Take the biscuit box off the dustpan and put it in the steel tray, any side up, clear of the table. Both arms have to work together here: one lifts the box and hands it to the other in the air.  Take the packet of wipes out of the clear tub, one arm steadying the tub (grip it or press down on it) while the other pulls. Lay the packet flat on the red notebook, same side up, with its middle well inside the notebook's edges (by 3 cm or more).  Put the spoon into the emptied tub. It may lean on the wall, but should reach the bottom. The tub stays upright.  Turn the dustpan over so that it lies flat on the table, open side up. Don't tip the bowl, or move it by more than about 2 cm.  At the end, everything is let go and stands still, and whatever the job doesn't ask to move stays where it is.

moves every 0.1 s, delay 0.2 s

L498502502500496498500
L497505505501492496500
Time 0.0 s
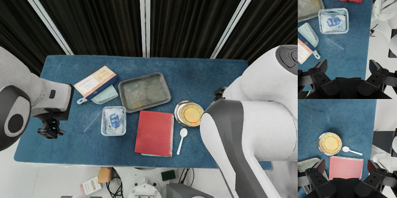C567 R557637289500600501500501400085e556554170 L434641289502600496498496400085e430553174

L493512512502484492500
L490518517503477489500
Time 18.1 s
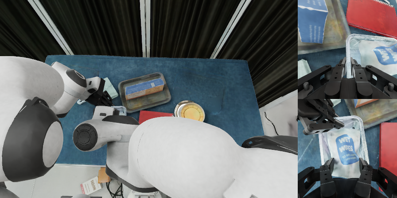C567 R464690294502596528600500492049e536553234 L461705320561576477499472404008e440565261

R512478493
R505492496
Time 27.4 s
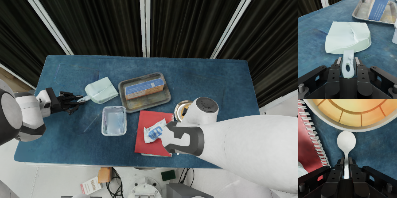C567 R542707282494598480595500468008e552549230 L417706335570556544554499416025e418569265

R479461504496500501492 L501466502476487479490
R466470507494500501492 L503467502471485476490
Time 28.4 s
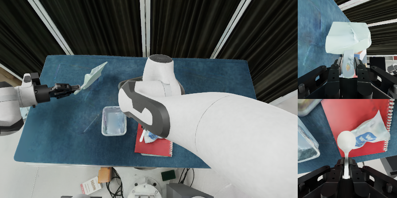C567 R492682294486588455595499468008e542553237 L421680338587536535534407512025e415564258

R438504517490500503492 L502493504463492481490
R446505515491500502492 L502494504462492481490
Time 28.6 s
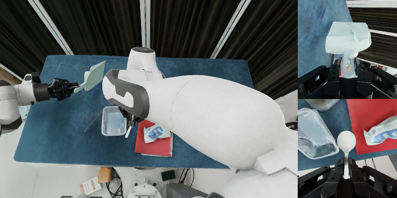C567 R477683298483584449595499468008e537558246 L422678339589531532518410540025e415565260

R464504511494500501492 L502497503462493482490
R477502507496500501492 L502498504462494483490
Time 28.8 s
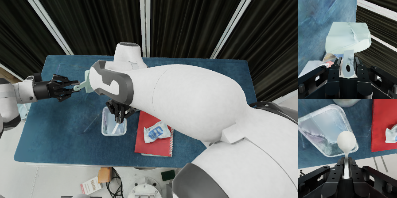C567 R466684301482580443595499468008e533565254 L423676339591528529502424565025e414567261

R493500502 L503499504461495484490
R498500501 L502500504461495484490
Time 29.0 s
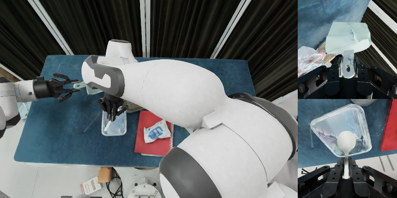C567 R461685303482579441595499469008e530568257 L424676340593524527490447584025e413569263

L501504503469497487490
L500508502476497490490
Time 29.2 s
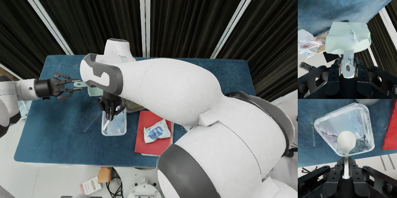C567 R460684303481578441595499468008e530569258 L425676341595521524481476595025e412571265

L499517502487499495490
L497523501496500499490
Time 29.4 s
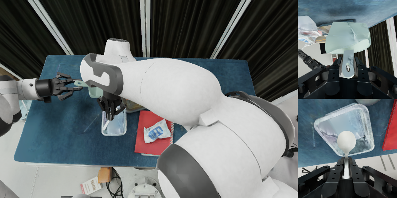C567 R460684303481578441595499468008e530569258 L425677341596519523479491597025e412573267

L489526499498500502490
L482525497498500505490
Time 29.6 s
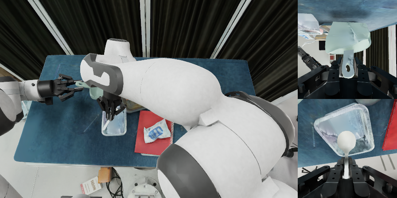C567 R460685303481578441595499468008e530569258 L425682341596519522478499598025e410577270

L479525495498500508490
L481526494497501509490
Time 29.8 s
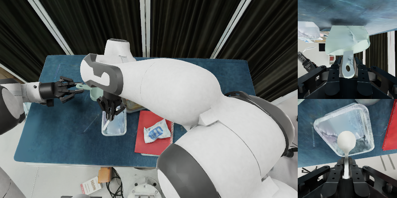C567 R460685303481578441595499468008e530569258 L421687341595522522477499597025e409579271

L483529495497501510490
L485529496497501511490
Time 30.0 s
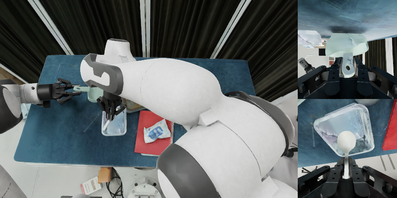C567 R460685303481578441595499468008e530569258 L418691340594526522477499597025e409580272

L489525497498501509490
L491522497498501508490
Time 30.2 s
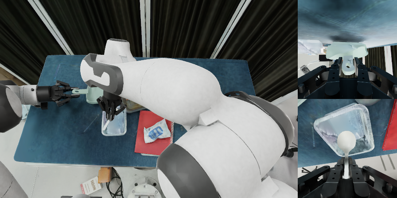C567 R460685303481578441595499468008e530569258 L415696339592534521477500597025e409581273

L493519498498500507490
L494516498498500506490
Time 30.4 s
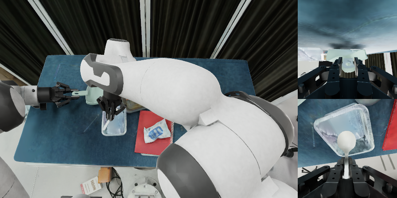C567 R460685303481578441595499468008e530569258 L413702338589541521478499597025e410582274

L497509499499500503525
L498505499500501501525
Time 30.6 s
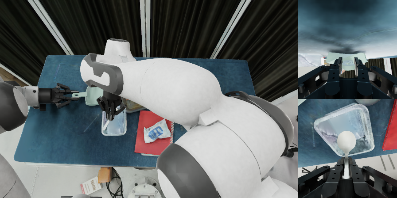C567 R460685303481578441595499468008e530569258 L412705338587544520478499597025e410583274

L499502499500501500525
L499502500499500500517
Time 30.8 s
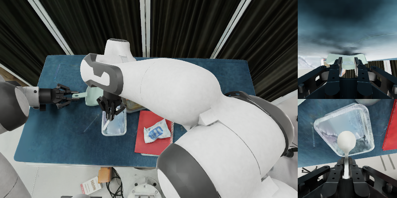C567 R460685303481578441595499468008e530569258 L411705338587545520478499597029e411583274

L499501499499500500508
hold
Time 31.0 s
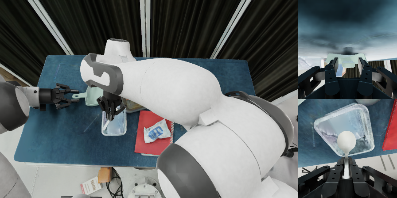C567 R460685303481578441595499468008e530569258 L411705338587545520478499597050e411583274

hold
hold
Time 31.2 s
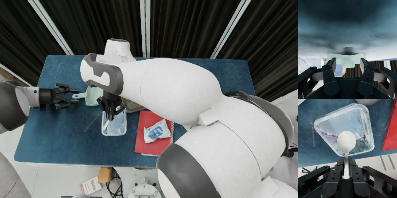C567 R460685303481578441595499468008e530569258 L411706338587545520478500598050e411583274

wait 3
R500507500 L499494500
R500514500501500500492 L498487500
R499527500 L496469499500500500511
R500534500502500500492 L495456498500500500511
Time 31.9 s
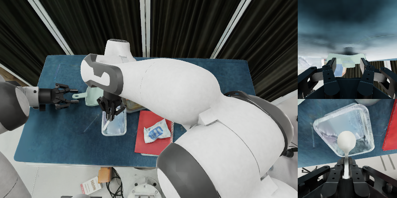C567 R460687303481578441595499468008e530570259 L411704338587545520478500598050e411581274

R500532500 L497450497500500500532
R501525501 L499453497500500501524
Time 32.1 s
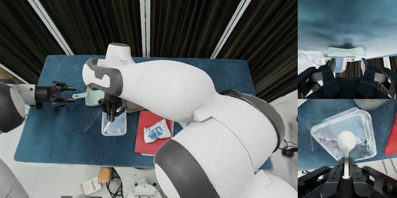C567 R460692303481578441595499468008e529572260 L410697338587545520478500598057e411578271

R501516501 L502469498500500501523
R500514501 L502481499500500500513
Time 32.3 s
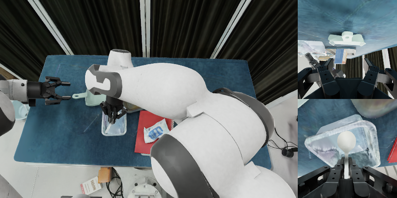C567 R460700303481579441595499468008e528575263 L409684338587545520478499598072e412571265

R500508501502499500518 L501495499
R500503501502499500518
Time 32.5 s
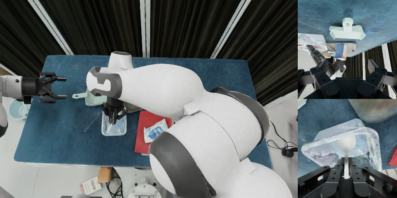C567 R460702303481579441595499468008e527577264 L409680338587546520478499598085e413568263

R501499501501500500517
R502500500500500500509
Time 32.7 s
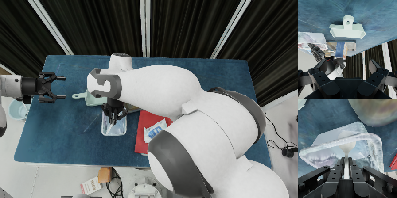C567 R460703303481579442595500468013e527577264 L409679338587545519478499598085e413568263

hold
hold
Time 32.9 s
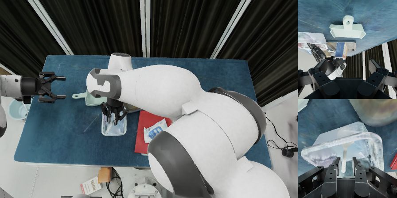C567 R460703303481579442595500468026e527577264 L409679338587545519478499598085e413568262

hold
R500491500
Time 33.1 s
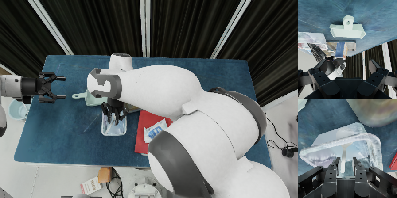C567 R460703303481579442595500468026e527577264 L409680338587545519478500598085e413568262

R500484500
R502466499
R504455499
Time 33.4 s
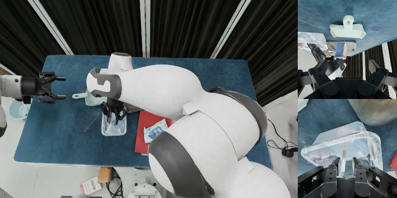C567 R460700303481579442595500469026e527575263 L409679338587545520478500598085e413568262

R517451495500500499535
R529456492500500499535
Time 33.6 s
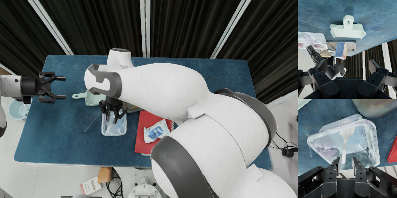C567 R460694303481580442595500469026e529572260 L409679338587545520478499598085e413568262

R541466489500501500540
R543469489500500500540
